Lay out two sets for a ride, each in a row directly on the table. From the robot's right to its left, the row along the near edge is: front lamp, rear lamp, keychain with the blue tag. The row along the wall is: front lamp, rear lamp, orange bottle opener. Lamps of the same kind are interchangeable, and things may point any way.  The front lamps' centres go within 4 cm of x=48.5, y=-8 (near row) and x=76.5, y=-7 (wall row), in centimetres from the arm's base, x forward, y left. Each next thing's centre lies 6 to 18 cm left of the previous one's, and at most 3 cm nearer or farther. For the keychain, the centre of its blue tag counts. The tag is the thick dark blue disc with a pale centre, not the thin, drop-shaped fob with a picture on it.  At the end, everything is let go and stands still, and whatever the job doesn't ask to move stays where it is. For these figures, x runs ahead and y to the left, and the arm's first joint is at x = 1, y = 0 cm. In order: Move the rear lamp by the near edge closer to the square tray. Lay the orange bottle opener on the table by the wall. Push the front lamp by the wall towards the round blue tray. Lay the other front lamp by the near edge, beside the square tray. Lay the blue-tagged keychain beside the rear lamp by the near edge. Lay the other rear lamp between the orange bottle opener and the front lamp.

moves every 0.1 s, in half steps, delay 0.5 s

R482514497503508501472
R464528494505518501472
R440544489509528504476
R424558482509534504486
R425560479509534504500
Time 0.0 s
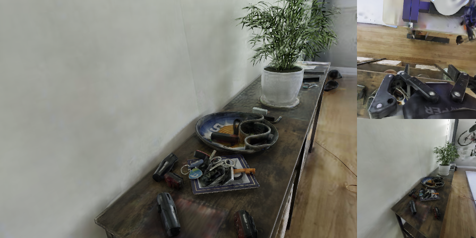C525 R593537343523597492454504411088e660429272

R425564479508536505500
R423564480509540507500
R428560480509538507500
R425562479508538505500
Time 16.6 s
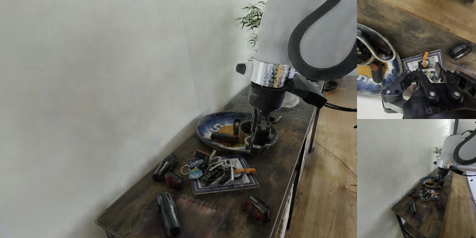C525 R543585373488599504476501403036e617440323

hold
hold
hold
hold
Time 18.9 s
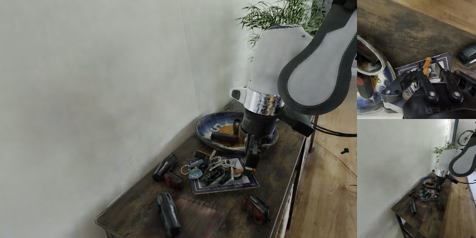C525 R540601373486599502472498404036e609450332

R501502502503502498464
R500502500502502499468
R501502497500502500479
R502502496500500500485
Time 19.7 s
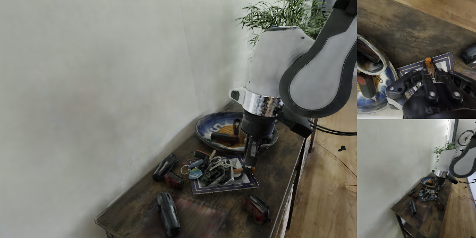C525 R540601374487599504471500404015e608450332

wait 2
R510484497
R518468494
R521434492
R524400493
R519376493
R518368492
R519398489
R518432487
R517464485496494498490
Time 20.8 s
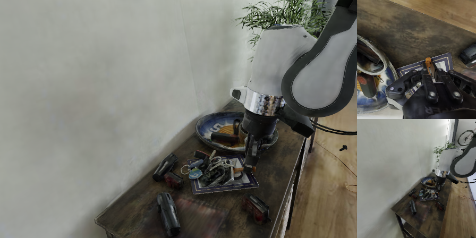C525 R540596374486599505470500405015e611446328

R513482487496496498490
R510486489495496499490
R507486491
R504484495
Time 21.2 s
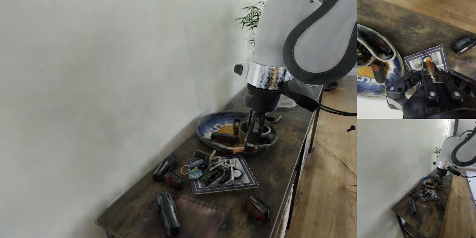C525 R541584375486599506469501405015e616441323

R503486498
R502490499
R501494497
hold
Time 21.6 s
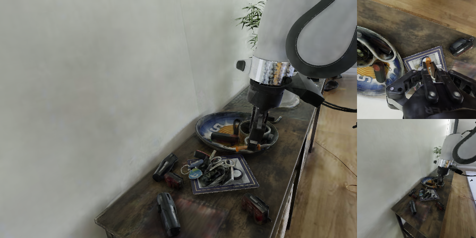C525 R542583373487599504470500405015e617439321

hold
hold
hold
hold
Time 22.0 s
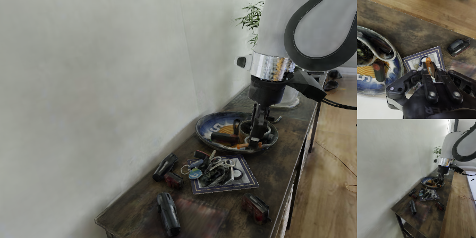C525 R543581373487599504471500404015e618438320

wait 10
R471502498501506502490
R445502493501512502490
R416502487501518502490
R396504482501520502490
R390508484500522500490
R392512487499522498490
R395514492499522498490
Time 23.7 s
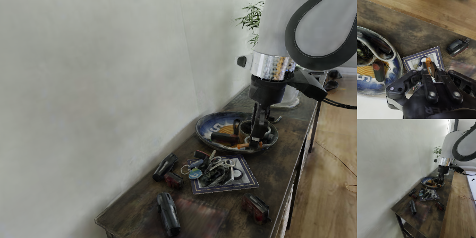C525 R541581373487599504469499405015e617438320

R397516496499522498490
R426518500501518497490
R426518500501518497490
R421518500502520496490
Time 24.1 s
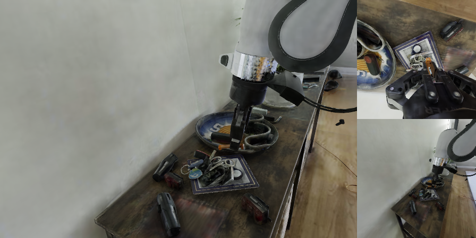C525 R527579368484599505460498408015e612440320

R409516496502522496490
R426516497501516495490
R423518495500516496490
R420518499502518496490
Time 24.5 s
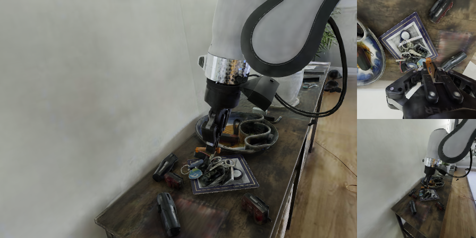C525 R514579366483598505452496412015e605444320

R408518499502522496490
R427520499502516496490
R424522497502516496490
R420522499502518496490
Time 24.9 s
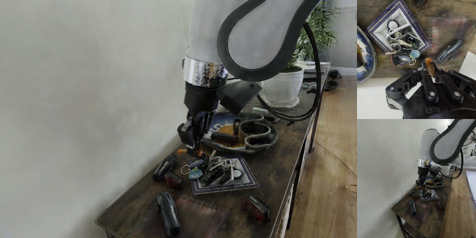C525 R503579364483598506445495417015e599447320

R410522498502522496490
R427522499504518495490
R425534498504518495490
R423546499504520495490
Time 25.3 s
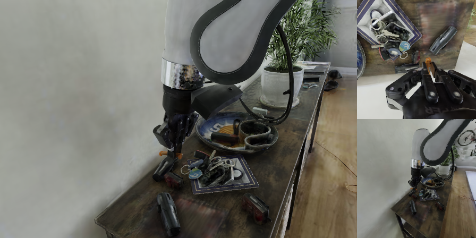C525 R491578362483598506439494421015e594452320

R416556499502522496490
R423578499503522498490
R434594502503522498490
R451596504505520497490
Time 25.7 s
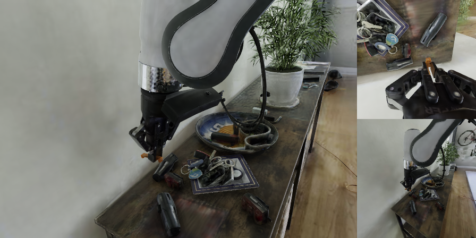C525 R480578360482598506432493427015e587457320

R467592508505516497490
R477580509505512497490
R483568510506510499490
R487550510506508499490
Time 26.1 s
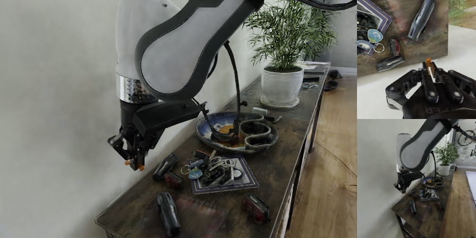C525 R470584359482598507426491434015e581466319

R491544508506504499490
R491540505506504499490
R493540504506502499490
R495542503506502499490
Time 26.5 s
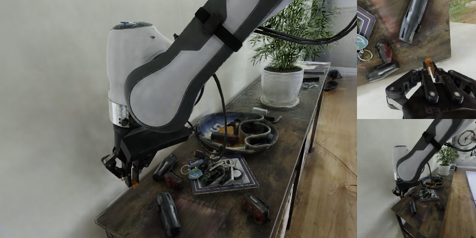C525 R467595358484598507422491439015e576474319

R497542502506502499490
R498542504508502498490
R498540504508502498490
R495534503508502498490
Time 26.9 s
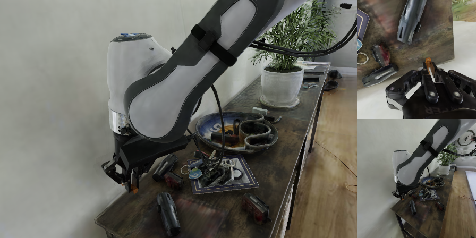C525 R466598359484598507421491440015e574477320

R495528503506502499490
R495524503506502499517
R498520504506502499517
R499520503506502499517
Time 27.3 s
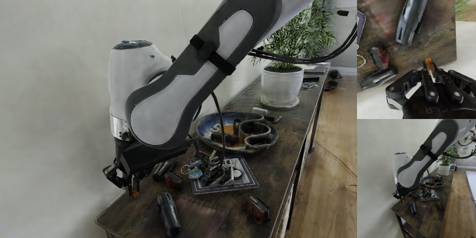C525 R466601359484598507421491440015e574479320

R499520503506502499508
R499520503506502499500
R498516501
R498508501
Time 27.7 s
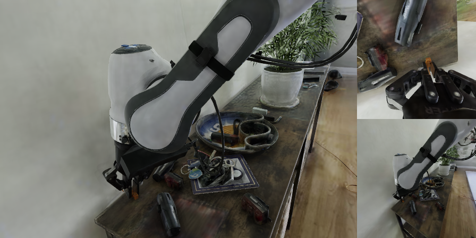C525 R466602359484598507421491440024e573480320

hold
R499496503
R502496503
R503496501
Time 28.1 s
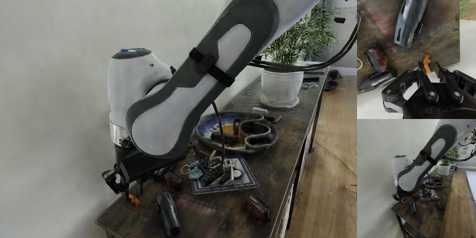C525 R466605359484598510420493440032e572481319

R503498498
R503498498
R503498498
R503498498
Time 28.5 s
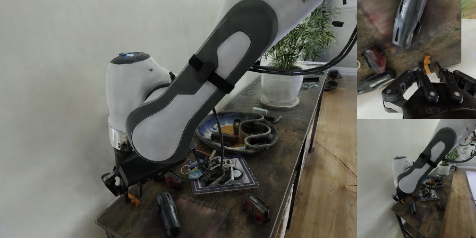C525 R465605360484598511420493440032e572482319

R503498498
R503498498
R503498498
R503498498
R503498498
R503498498
R503498498
R503498498
R503498498
R503498498
R503498498
R503498498
R503498498
R503498498
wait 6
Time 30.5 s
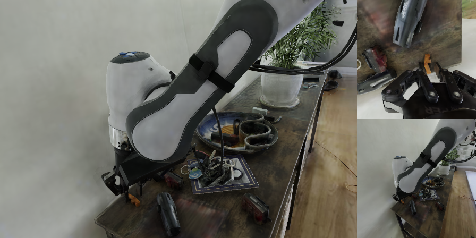C525 R466605360484598511420494440032e572482319

R502490499
R503478498
R507460496
R509448495
R520440502505484501474
R530440508509470504474
R545458525514460503478
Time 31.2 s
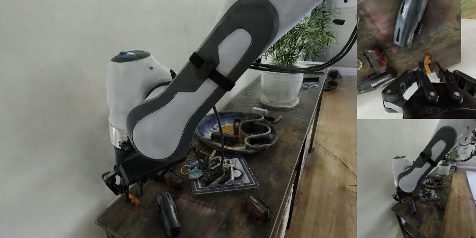C525 R466604359484598510420493440032e572480319

R554476540517454506488
R555502549518452508500
R551520551518450508500
R534520533513462506500
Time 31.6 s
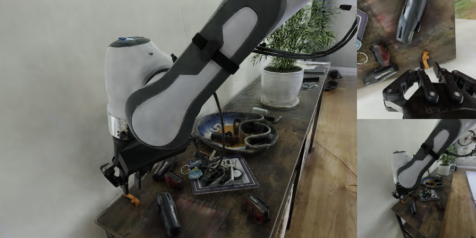C525 R467596359484598511423494436018e575475319

R513528522513466506500
R496530516513470506500
R485532514513470506500
R479536515510480506500
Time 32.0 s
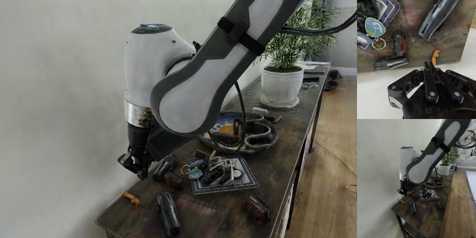C525 R475595366479597515439499421006e579469321

R476538519506486506500
R476538521506492506500
R473534525506494506500
R471526526506496506500
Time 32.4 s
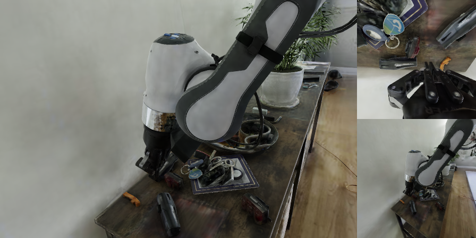C525 R479598368476596517451503413006e581469324

R471526526506496506500
R470526527506496506500
R470528527506496506500
R471526526506498506500
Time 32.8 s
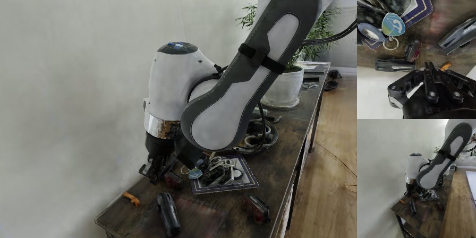C525 R479602368476596516455504411006e580471325

R473522525506498506500
R475516524506498506500
R474514523506498506500
R476512521506496506500
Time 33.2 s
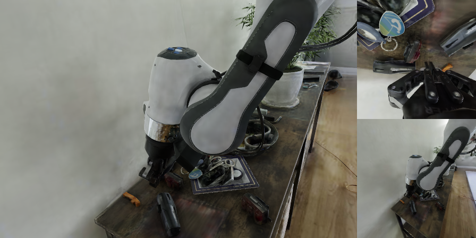C525 R478604368476596516455504411006e580473325

R479512519505496504500
R484510512
R489506504
R493500500
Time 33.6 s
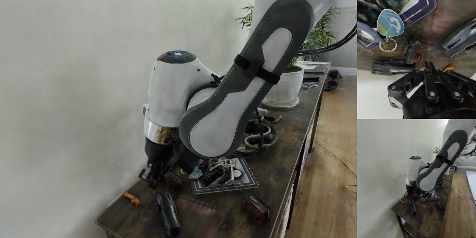C525 R478605369475596516455503411006e579475326

R498496497
R502496499
R504496500
R507498500
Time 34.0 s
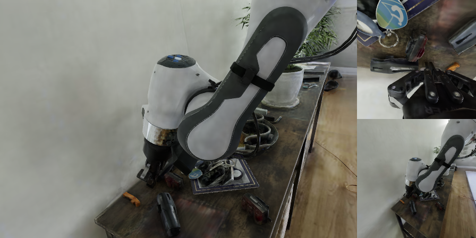C525 R475607371473595517457504410006e578477326

R507498500
R506498499
R505498497
R505498497
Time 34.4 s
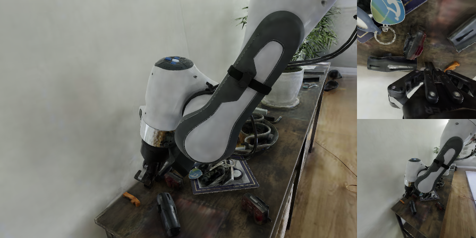C525 R474607371473595518457505410006e577478326

R505498497
R505498497
R505498497
R505498497
R505496497
R505496497
R503496498
R503496498
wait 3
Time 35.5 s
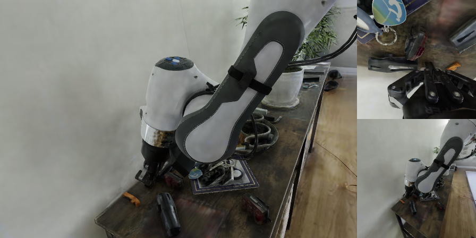C525 R474607371473595518457505410006e577478326

hold
hold
R505500513
R512500523498504501500
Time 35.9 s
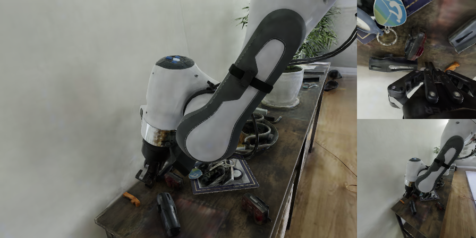C525 R475606371473595518457505410006e578477326

R518500534
R521500539
R522500541
R522500538498502501500
R520500537
